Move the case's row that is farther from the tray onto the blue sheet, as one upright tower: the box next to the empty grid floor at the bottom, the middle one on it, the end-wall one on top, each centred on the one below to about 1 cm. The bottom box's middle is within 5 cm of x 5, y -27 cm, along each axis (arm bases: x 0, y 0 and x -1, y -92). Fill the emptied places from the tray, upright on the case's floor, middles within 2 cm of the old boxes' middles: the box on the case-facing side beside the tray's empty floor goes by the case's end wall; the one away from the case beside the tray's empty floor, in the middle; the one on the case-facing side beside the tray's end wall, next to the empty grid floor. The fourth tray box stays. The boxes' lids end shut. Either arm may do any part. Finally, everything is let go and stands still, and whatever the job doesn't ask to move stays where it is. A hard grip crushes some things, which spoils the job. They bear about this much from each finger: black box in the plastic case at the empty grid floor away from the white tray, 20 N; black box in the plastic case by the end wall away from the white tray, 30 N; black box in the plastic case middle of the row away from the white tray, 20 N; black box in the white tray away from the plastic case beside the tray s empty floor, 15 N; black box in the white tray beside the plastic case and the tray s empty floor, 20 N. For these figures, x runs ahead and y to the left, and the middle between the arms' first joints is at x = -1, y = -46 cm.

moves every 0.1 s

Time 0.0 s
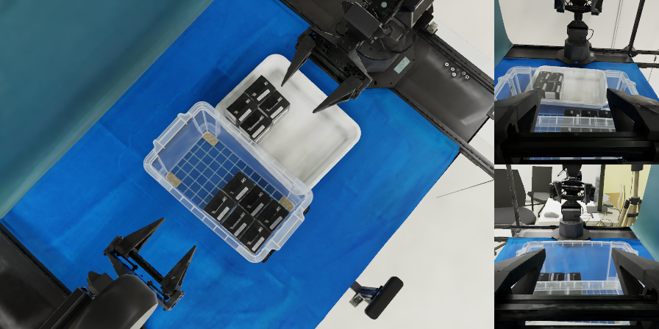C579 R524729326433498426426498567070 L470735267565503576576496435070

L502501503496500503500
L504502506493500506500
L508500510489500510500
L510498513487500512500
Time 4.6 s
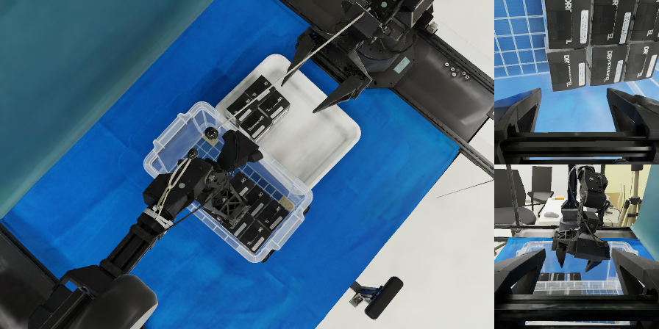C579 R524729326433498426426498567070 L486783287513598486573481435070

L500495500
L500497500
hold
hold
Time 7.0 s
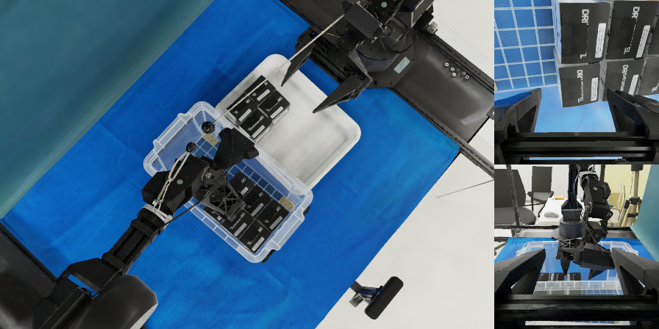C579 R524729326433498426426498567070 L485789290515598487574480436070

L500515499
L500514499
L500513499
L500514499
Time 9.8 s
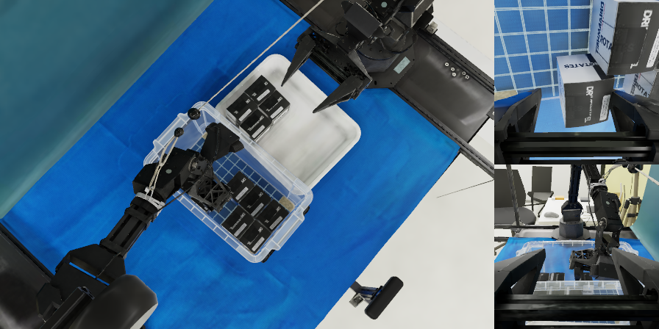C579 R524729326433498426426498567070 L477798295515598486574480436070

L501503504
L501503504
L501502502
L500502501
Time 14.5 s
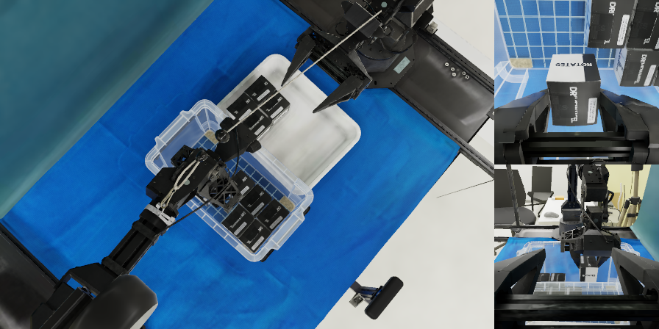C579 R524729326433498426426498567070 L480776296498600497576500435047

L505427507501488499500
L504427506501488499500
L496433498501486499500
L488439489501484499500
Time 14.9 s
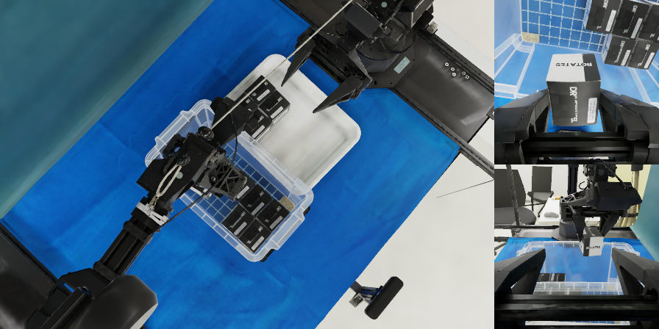C579 R524729326433498426426498567070 L480753295498600497586500448047

L480458481501482499500
L475474477501481499500
L478489481500485500500
L475497479499486501500
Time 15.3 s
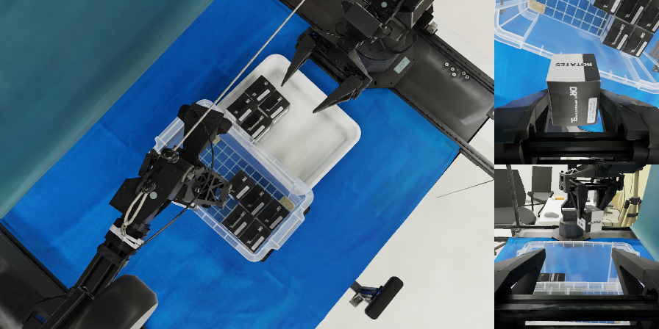C579 R524729326433498426426498567070 L473744287500600499594500467047

L473501476499485501500
L472502474500485500500
L471503474500484500500
L470506473499483501500
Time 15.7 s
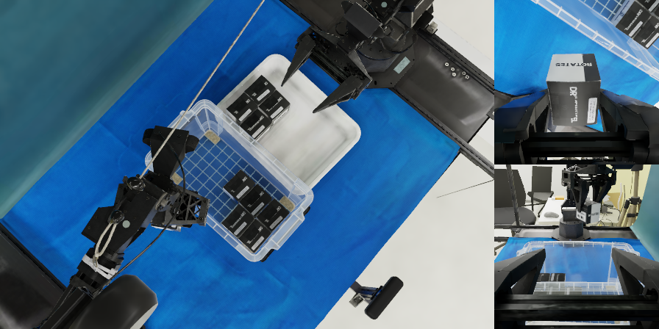C579 R524729326433498426426498567070 L463743277500600499599500485047

L472507475499484501500
L475516478499485501500
L477524479499485501500
L481525485498488501500
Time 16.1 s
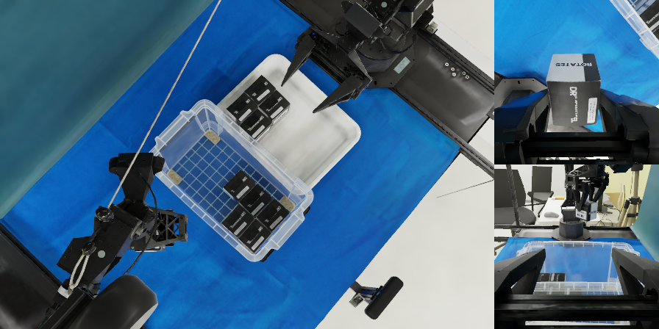C579 R524729326433498426426498567070 L454747268501600500600499503047

L488532492498492501500
L493540497498495501500
L495545498498497501500
L496535500498498501500
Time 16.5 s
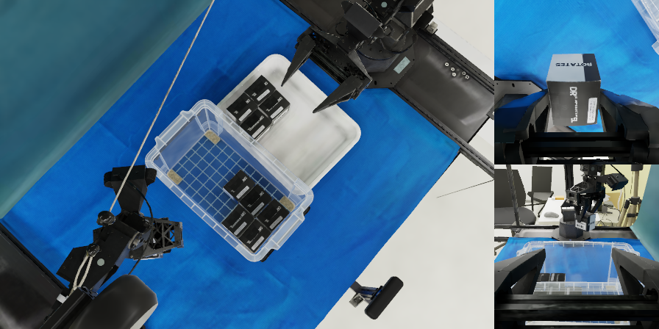C579 R524729326433498426426498567070 L452759265501600500600499509047

L497535501498497501500
L498540502498497501500
L498547502498497502500
L498538502497498502500
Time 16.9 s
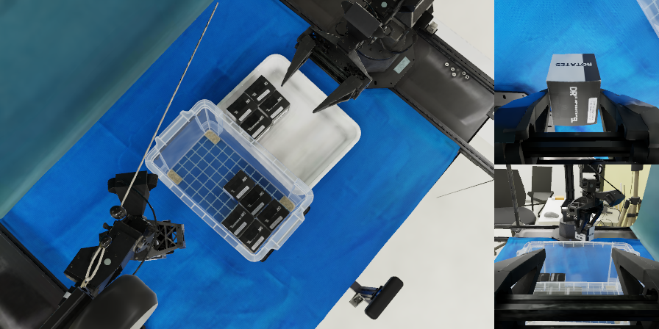C579 R524729326433498426426498567070 L451770265501600501599499511047

L498538501497497502500
L498541501497498502500
L497542501497498502500
L497538500497498502500
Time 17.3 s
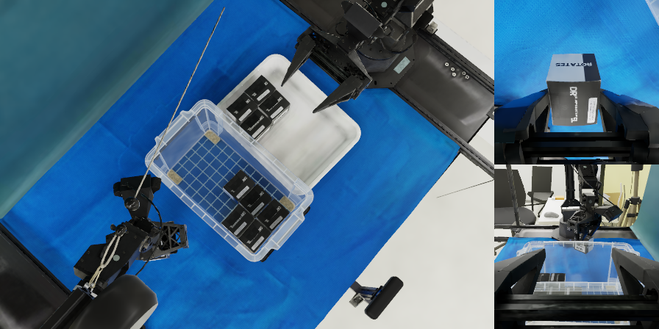C579 R524729326433498426426498567070 L451781265501600500599499513047

L497527500497498502500
L498523500497498502500
L498522499497499502500
L497522499497499502500
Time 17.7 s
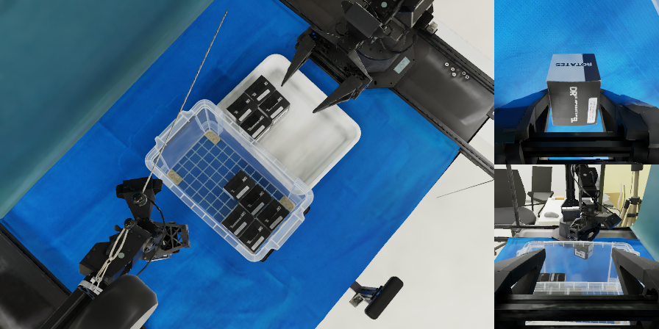C579 R524729326433498426426498567070 L451788266501600500599499515047

L497520499497499502500
L498518499497499502500
L497517499497499502500
L497517498497499502500
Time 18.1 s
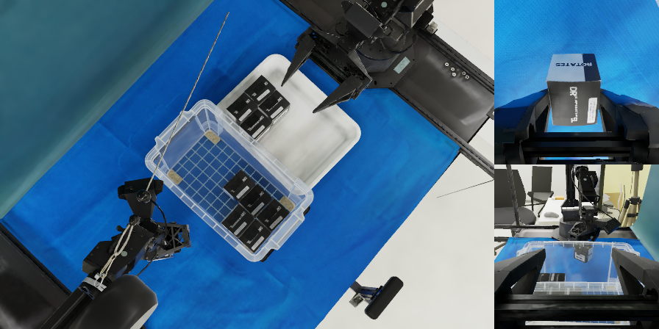C579 R524729326433498426426498567070 L452791266501600500599499516047

L497517498497499502500
L497516498497499502500
L496513498497499502500
L497510498497500502500
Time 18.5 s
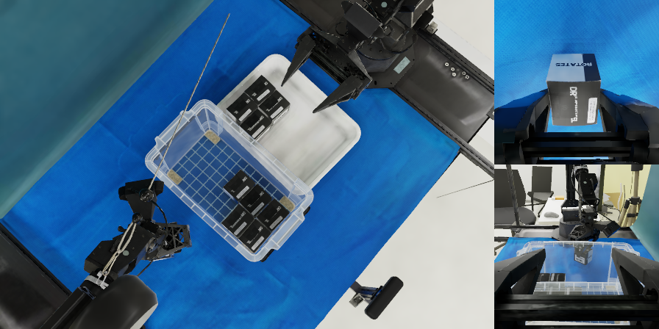C579 R524729326433498426426498567070 L451794266501600501599499516047

L497508498497500502500
L497508498497500502500
L497508499497500502500
L497508498497500502500
L497506499
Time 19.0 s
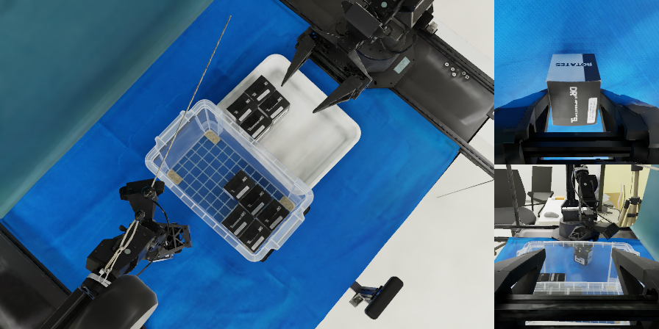C579 R524729326433498426426498567070 L451795265500600499599500516047

L498503500
L499502500
L499501500
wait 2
L500503500
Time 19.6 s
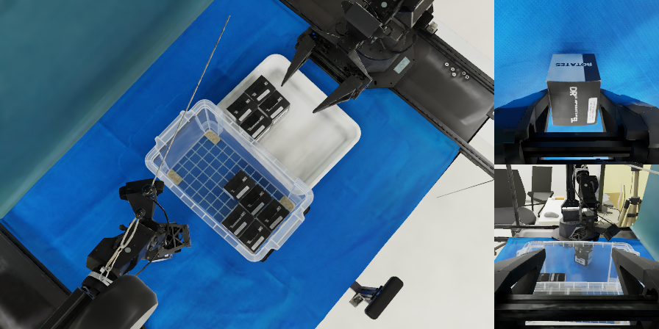C579 R524729326433498426426498567070 L451796265500600498599501517047

L501506500
L500506499
L500506499
L500506499
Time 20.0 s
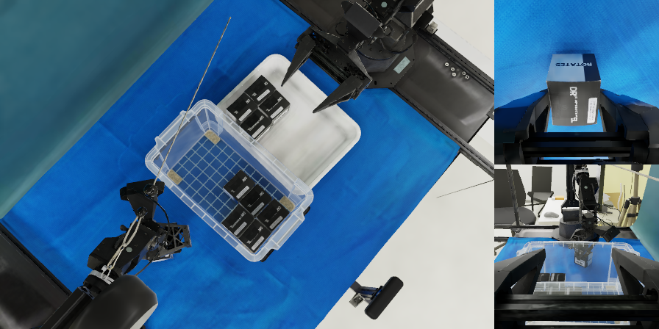C579 R524729326433498426426498567070 L451798265500600498599501517047

L501506500
L500507499
L500506500
L500506499
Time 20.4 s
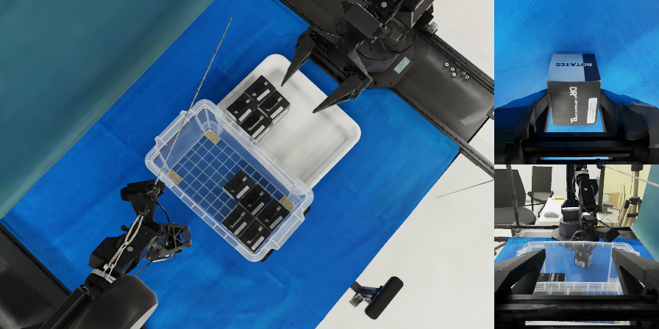C579 R524729326433498426426498567070 L451799266500600498599501517047

L500500500
L500500500
L499501499
L499499499
L499498499
L500499499
L500498499500500500523
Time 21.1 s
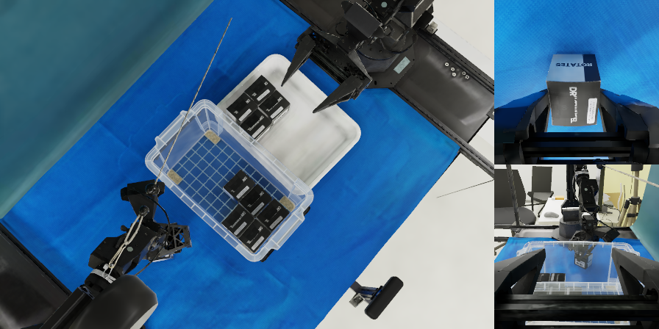C579 R524729326433498426426498567070 L450799266500600498599501517051

L500498500500500500523
L500499500500500500515
hold
hold
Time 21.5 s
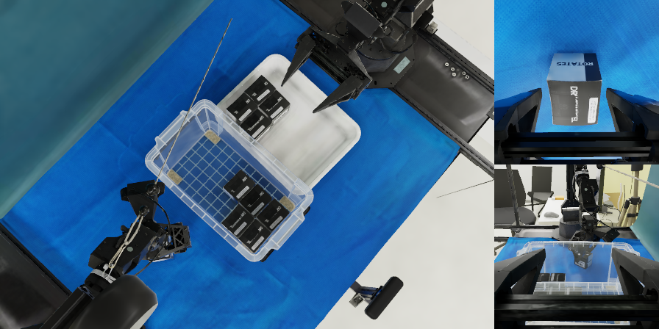C579 R524729326433498426426498567070 L450799265499600498599501516069

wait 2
L501488500
L500477500
L501461501
L502449503
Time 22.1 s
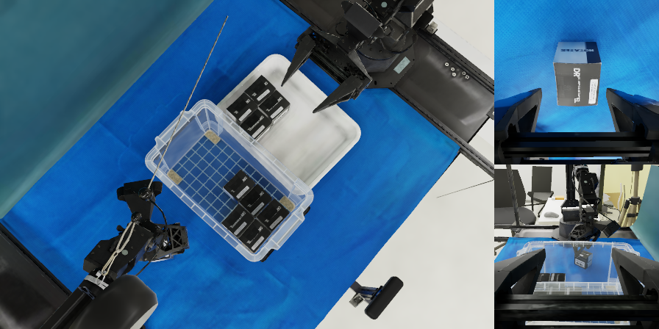C579 R524729326433498426426498567070 L450793264499600497599502516069

L502444504
L502444503
L502462504
L502482503
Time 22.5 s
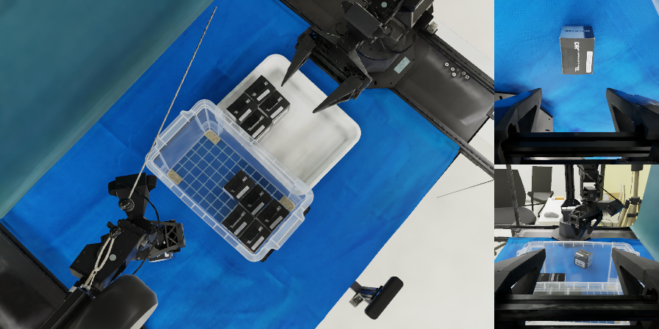C579 R524729326433498426426498567070 L450775264499600497599502516069

L502494504
L502496504
L502497504
L503497504
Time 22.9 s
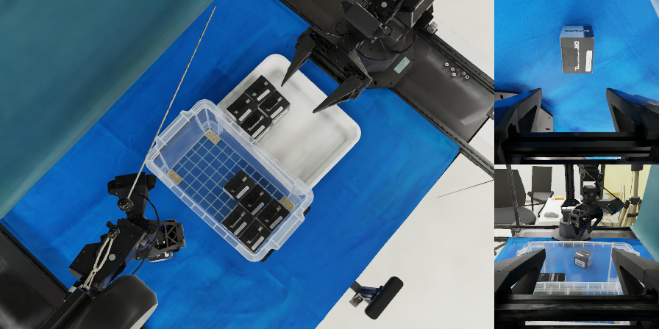C579 R524729326433498426426498567070 L450775264499600497599501516069

L502498503
L501498502
hold
hold
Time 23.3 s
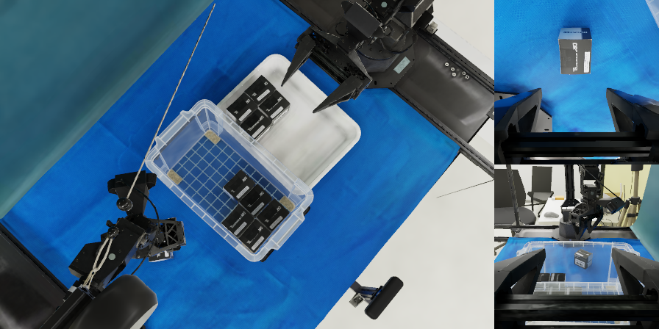C579 R524729326433498426426498567070 L450774265500600498599501516069

hold
L502485502499503500500
L503469504500507500500
L510456507500511500500
L517447509500514500500
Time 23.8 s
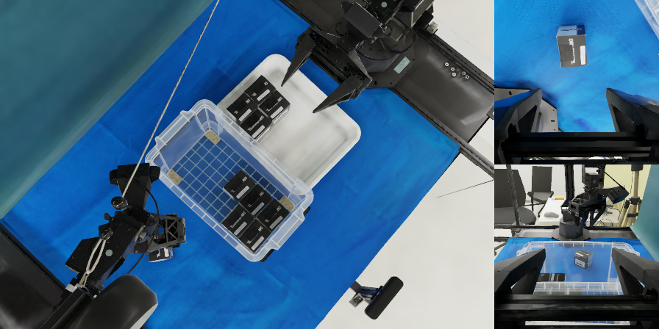C579 R524729326433498426426498567070 L452763268500600498600501507069

L523460509500518498500
L526476508499520497500
L531489510498521495500
L535496511498521495500
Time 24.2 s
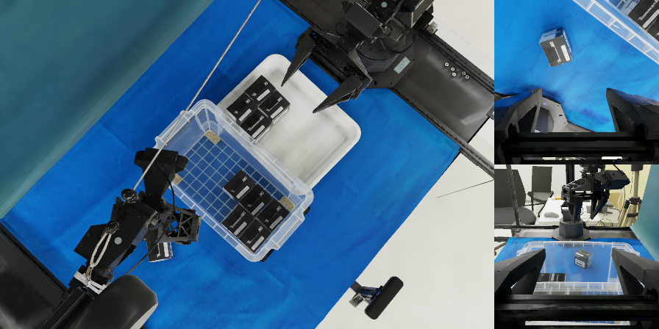C579 R524729326433498426426498567070 L462754272503600496598496483069

L539499511498521495500
L541500511498521495500
L541500512498521494500
L542500513498521494500
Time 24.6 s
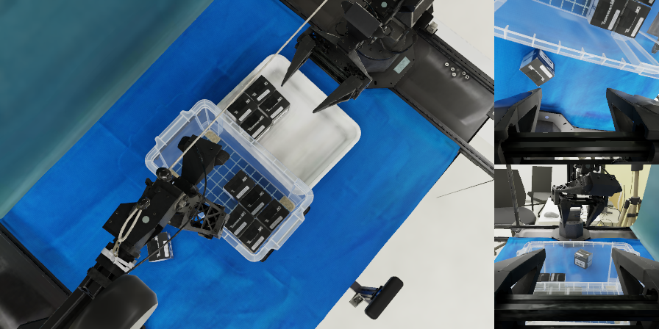C579 R524729326433498426426498567070 L476755277508599492590489458069

L539500510498521494500
L537501509498521494500
L534507507498520495500
L531512506498518495500
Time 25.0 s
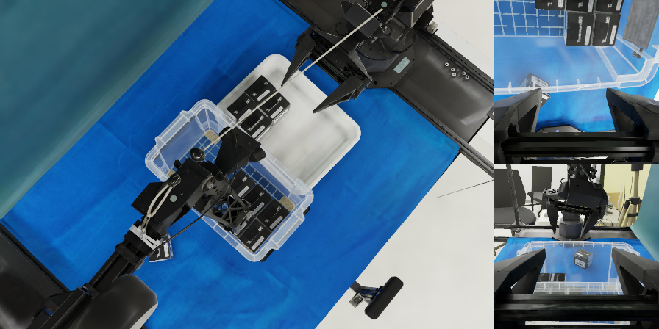C579 R524729326433498426426498567070 L486757281511599487578483439069

L524523502499511496500
L518531501500505498500
L514536499
L508541496
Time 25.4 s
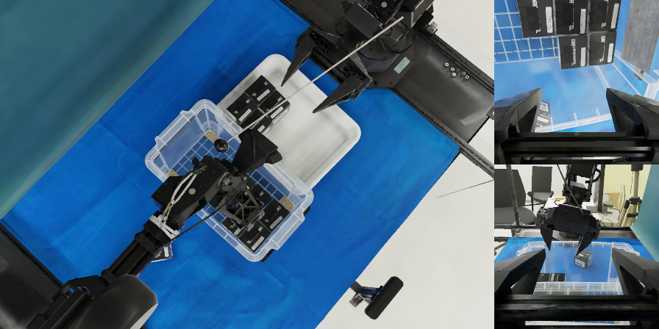C579 R524729326433498426426498567070 L494768283513598485572481433069

L505539494
L503534494
L502528494
L502516494
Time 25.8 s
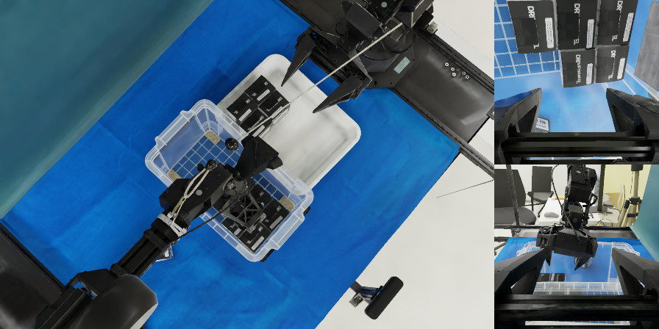C579 R524729326433498426426498567070 L494780284513598485572481433069

L501514494
L501514494
L502514493
L502511494
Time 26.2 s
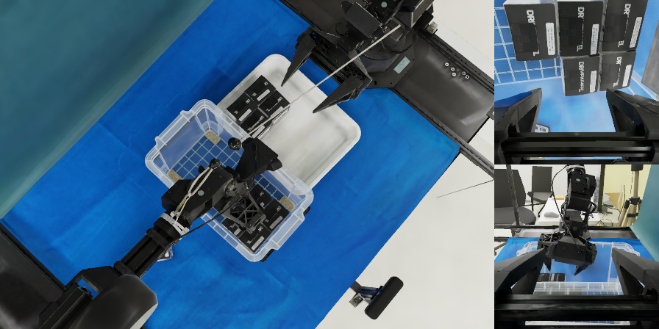C579 R524729326433498426426498567070 L494784284513598486572481433069

L502510494
L501509493
L501509493
L501509493
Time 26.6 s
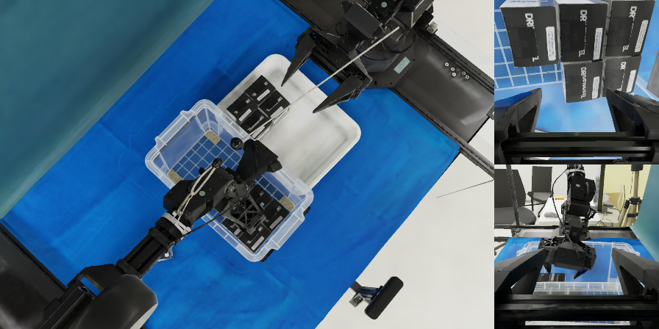C579 R524729326433498426426498567070 L495787284513598486572481433069

L501507494
L501503494
L501501493
L501501493
L501500494
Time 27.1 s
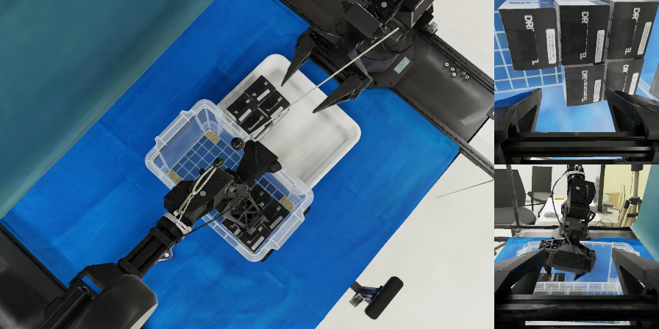C579 R524729326433498426426498567070 L495789283513598485572481433069

L500500494
L501499495
L501498497
L500497499
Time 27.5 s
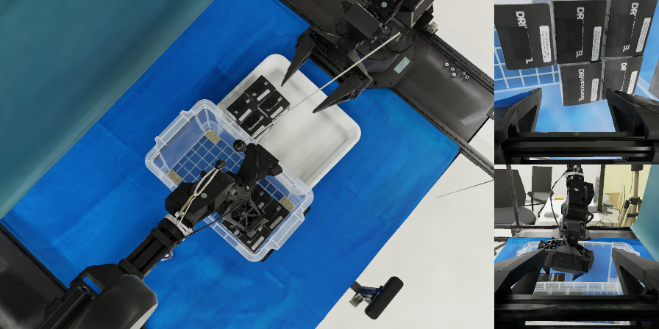C579 R524729326433498426426498567070 L495790282512598484571480433069

L500497500
L500496500
L500497500
L501498501
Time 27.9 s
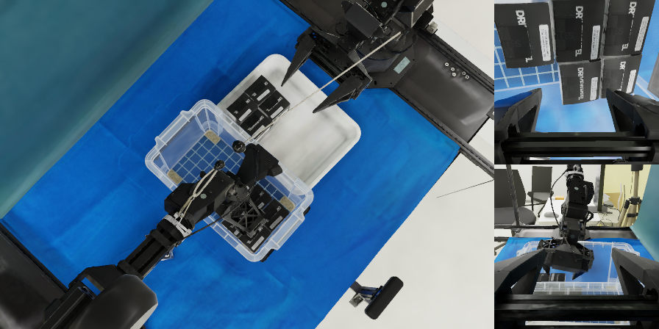C579 R524729326433498426426498567070 L495789282512598485571480432069

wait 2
L501502500
L500506500
L500508500
L500509499
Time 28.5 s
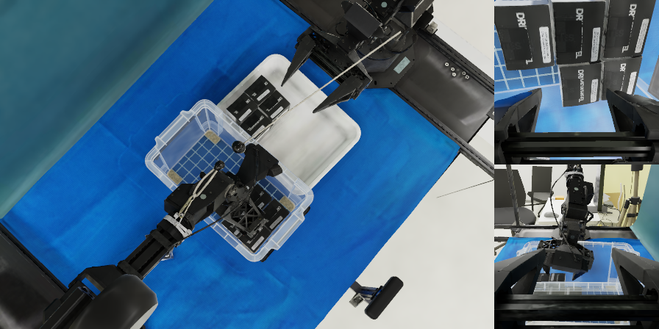C579 R524729326433498426426498567070 L495790282513598486571481432069

L500510499
L500512499
L499513498
L499514499
